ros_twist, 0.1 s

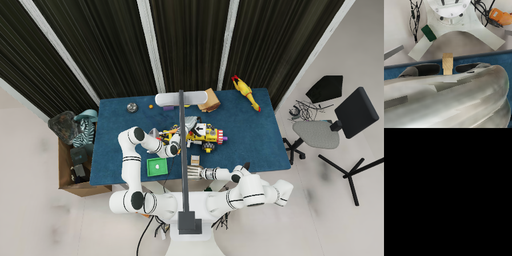R 190 -18 59, -1 0 -100, 12 99 0, 25, tips -6 91 122, -20 113 147, -18 82 83, -33 77 73, -53 77 67. L 441 -75 161, -9 -68 -73, 99 -14 1, 74, tips -2 73 152, 11 141 162, 19 77 104, 39 77 99, 54 76 80. Camera -154 7 1356, 45 -3 -89, -6 -100 0

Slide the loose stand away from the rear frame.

right_twist: {linear: {x: 0.000, y: 0.000, z: 0.025}, angular: {x: 0.00, y: 0.00, z: 0.00}}
right_gripper: {position: 0.032}
right_thumb: {thumb_x: 0.000, thumb_y: 0.000, thumb_z: 0.000}
right_index: {index_x: 0.000, index_y: 0.000, index_z: 0.000}
right_middle: {middle_x: 0.000, middle_y: 0.000, middle_z: 0.000}
right_ring: {ring_x: 0.000, ring_y: 0.000, ring_z: 0.000}
right_little: {little_x: 0.000, little_y: 0.000, little_z: 0.000}
left_twist: {linear: {x: 0.000, y: 0.000, z: 0.000}, angular: {x: 0.00, y: 0.00, z: 0.00}}
left_gripper: {position: 0.028}
left_thumb: {thumb_x: 0.000, thumb_y: 0.000, thumb_z: 0.000}
left_index: {index_x: 0.000, index_y: 0.000, index_z: 0.000}
left_middle: {middle_x: 0.000, middle_y: 0.000, middle_z: 0.000}
left_ring: {ring_x: 0.000, ring_y: 0.000, ring_z: 0.000}
left_little: {little_x: 0.000, little_y: 0.000, little_z: 0.000}
